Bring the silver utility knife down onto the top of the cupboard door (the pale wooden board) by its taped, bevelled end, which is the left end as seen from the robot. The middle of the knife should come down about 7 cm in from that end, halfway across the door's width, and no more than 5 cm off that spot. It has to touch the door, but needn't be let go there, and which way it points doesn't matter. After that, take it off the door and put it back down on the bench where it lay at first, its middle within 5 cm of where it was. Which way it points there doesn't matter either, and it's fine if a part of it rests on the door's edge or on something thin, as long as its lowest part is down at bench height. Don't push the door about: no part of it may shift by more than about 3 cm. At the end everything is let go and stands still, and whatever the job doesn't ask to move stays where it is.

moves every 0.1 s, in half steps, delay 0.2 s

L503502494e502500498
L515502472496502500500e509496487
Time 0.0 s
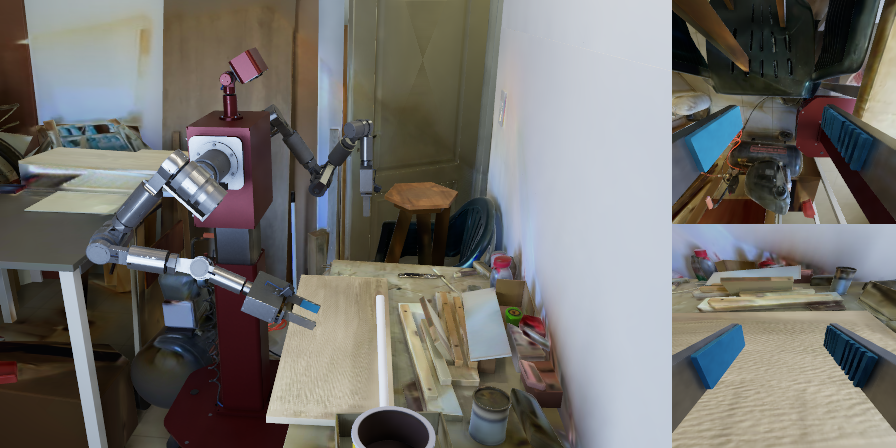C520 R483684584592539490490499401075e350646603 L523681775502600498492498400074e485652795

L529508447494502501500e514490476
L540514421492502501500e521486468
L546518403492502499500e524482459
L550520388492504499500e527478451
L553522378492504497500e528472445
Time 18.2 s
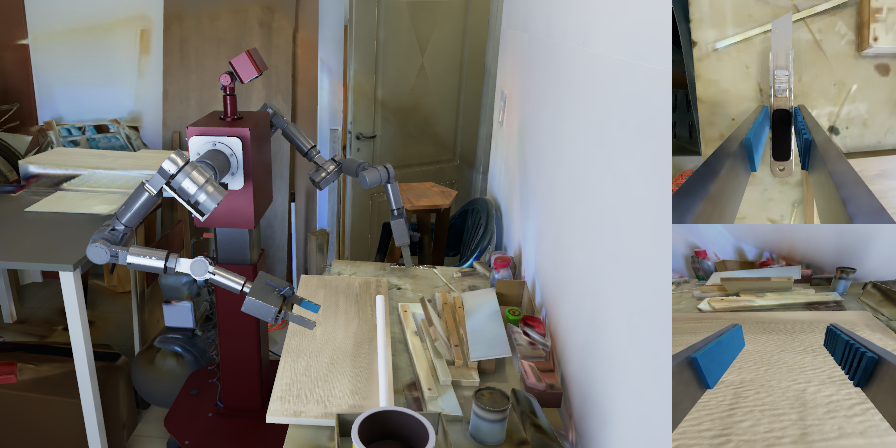C520 R483684584592539490490499401075e350646603 L554699697525597492489495401023e496632752

L512502503
L510502503500496500490
L510502503
L508502503502498498490
L504500502
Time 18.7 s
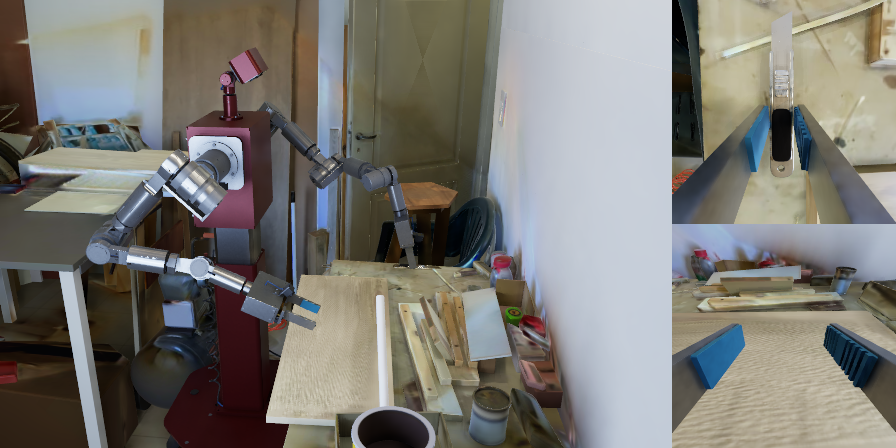C520 R483684584592539490490499401075e350646603 L557700699526596495493496400023e496630751

L504502502
L506504501
L506504501
L506502501
L504502502
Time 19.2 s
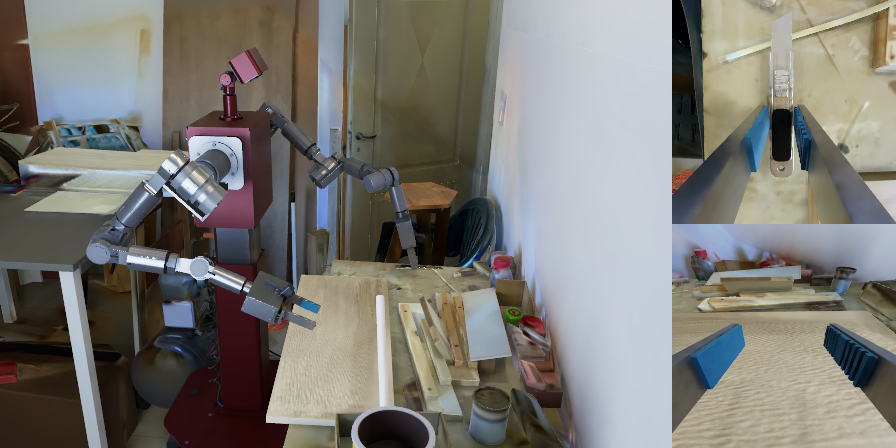C520 R483684584592539490490499401075e350646603 L559701699527596495493497400023e496629750

L504502500
L504502502
L504500502
L504502502
L504502502
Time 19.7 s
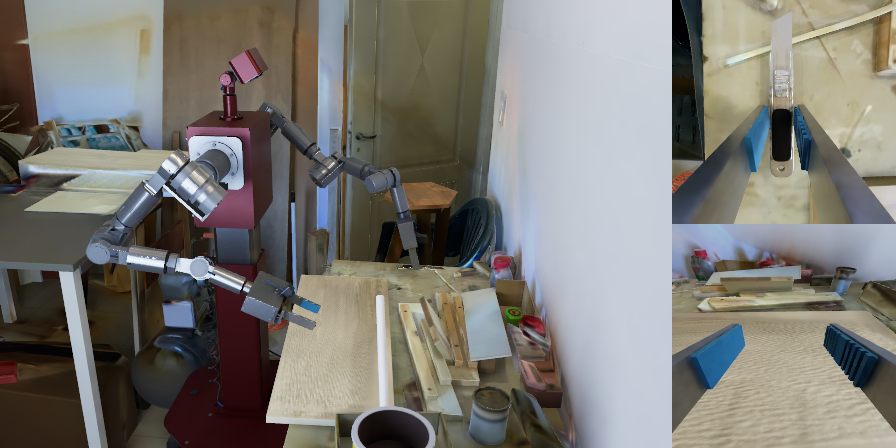C520 R483684584592539490490499401075e350646603 L560701700527596496493497400023e496629749

L504502500500498500490
L504502500
L504500500
L504502502
L504502502
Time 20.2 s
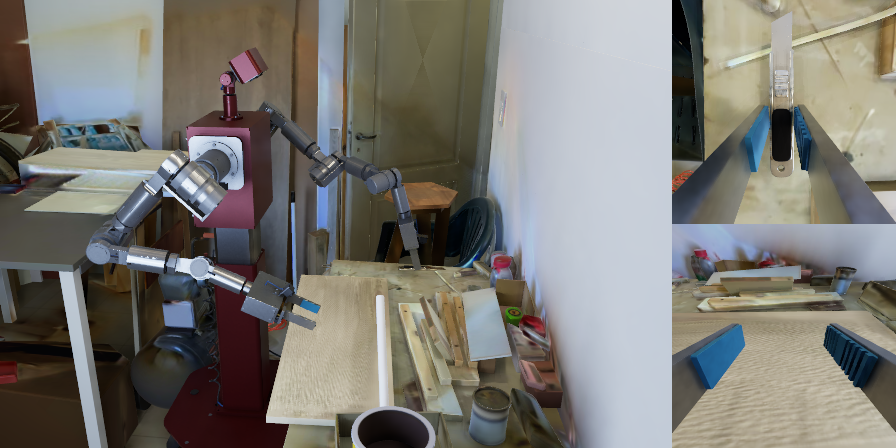C520 R483684584592539490490499401075e350646603 L561702700527596496494497400023e496628749

hold
hold
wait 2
L500510500
L500522498
L500524498
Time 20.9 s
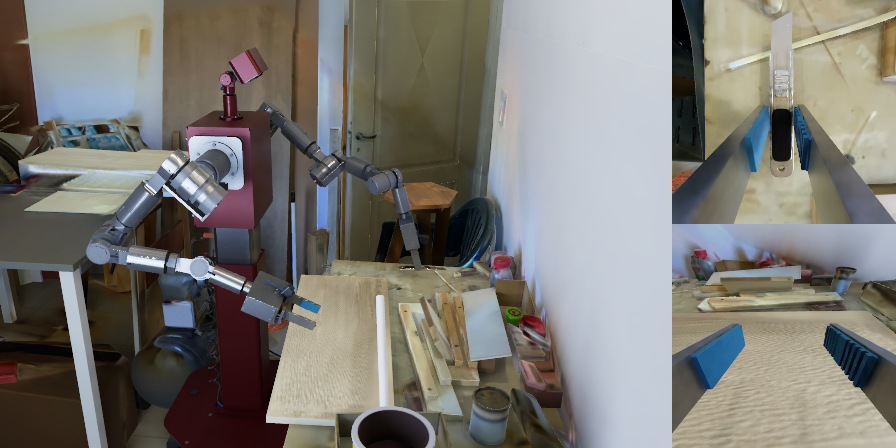C520 R483684584592539490490499401075e350646603 L562702700527596496494497400023e496627748

L500524500
L500518502
L500512500
L500506500500498500526
L500502500500498500526
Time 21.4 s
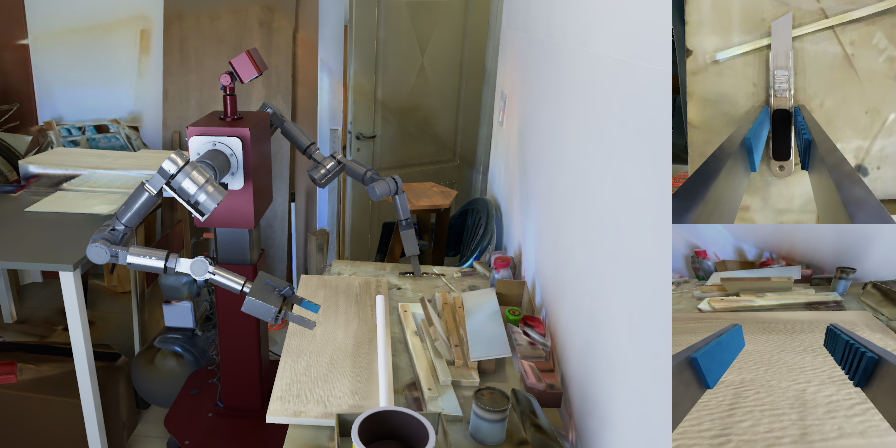C520 R483684584592539490490499401075e350646603 L562708700527596495495497400023e495628747

L500500500500500500516
hold
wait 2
L500478500
L500456500
L502426500
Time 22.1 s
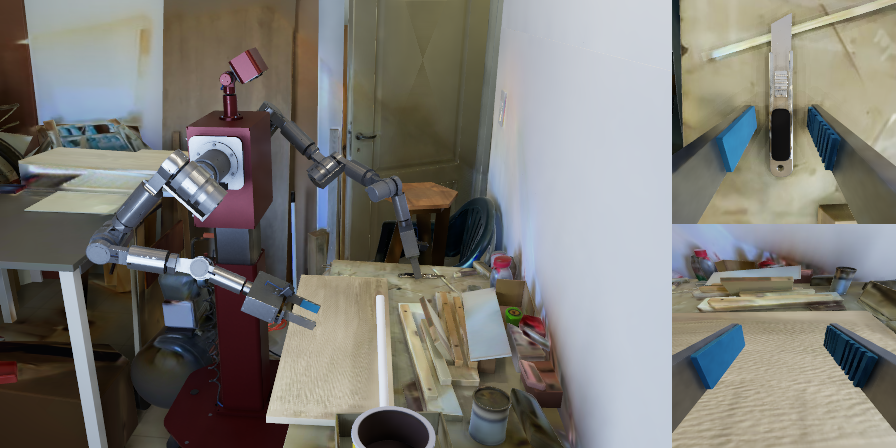C520 R483684584592539490490499401075e350646603 L561708700527596496495497400047e495627747

L500406502
L502406500500500500526
L502416502500500500526
L500452500500500500508
L500486500
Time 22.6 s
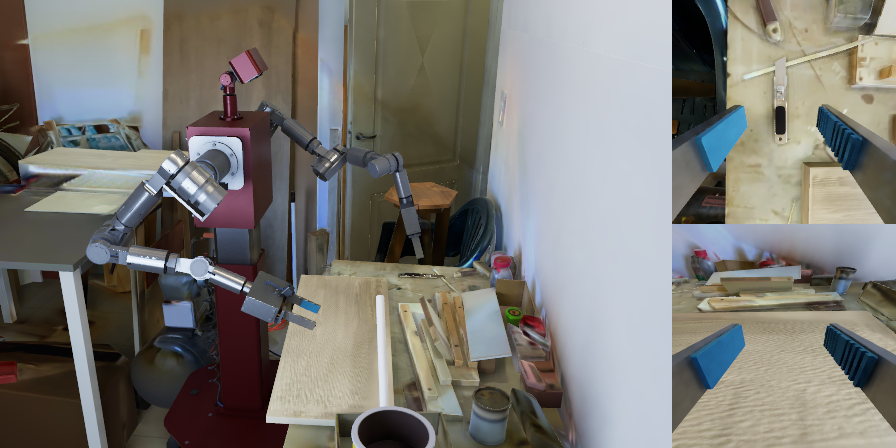C520 R483684584592539490490499401075e350646603 L562687700527596496495497400069e498622749

hold
hold
hold
hold
hold
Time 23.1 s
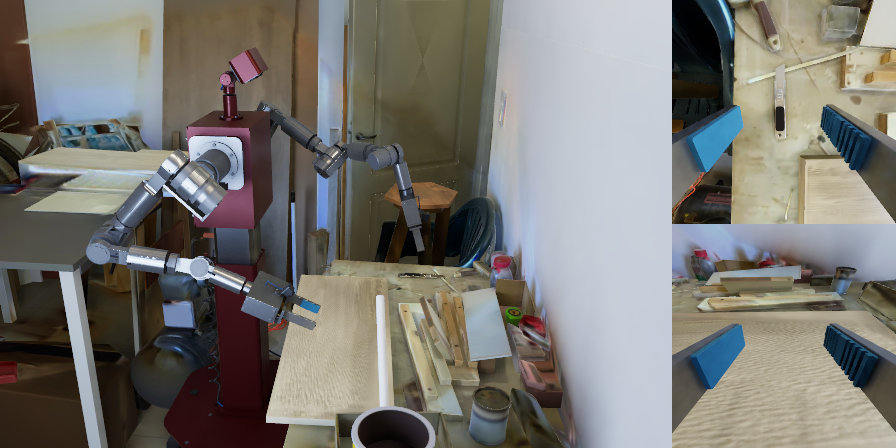C520 R483684584592539490490499401075e350646603 L562683699527596495495497400073e498619749

hold
hold
hold
hold
hold
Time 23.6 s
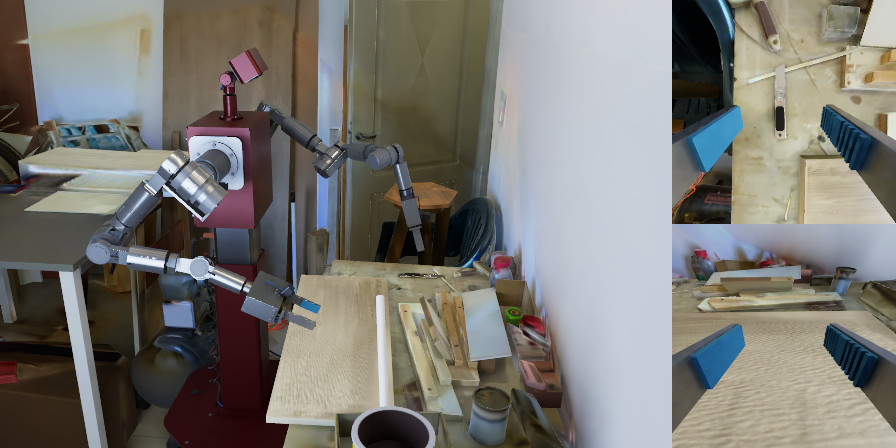C520 R483684584592539490490499401075e350646603 L562683699527596495495497400073e498619749

hold
hold
hold
hold
hold
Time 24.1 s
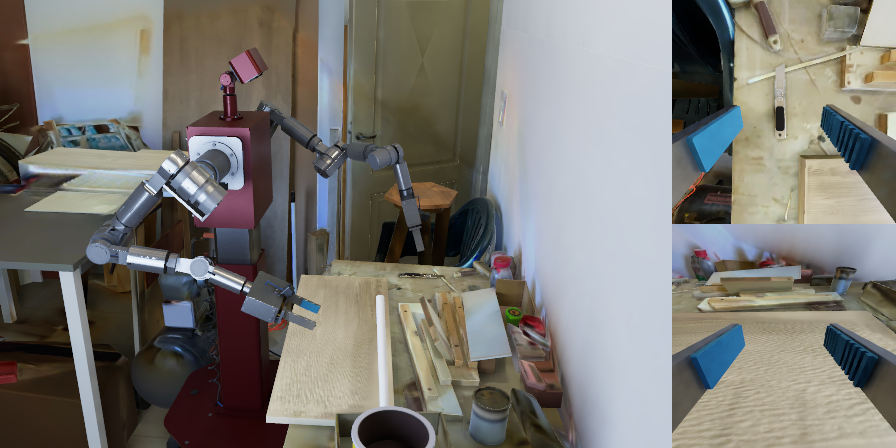C520 R483684584592539490490499401075e350646603 L562683699527596495495497400073e498619749

done
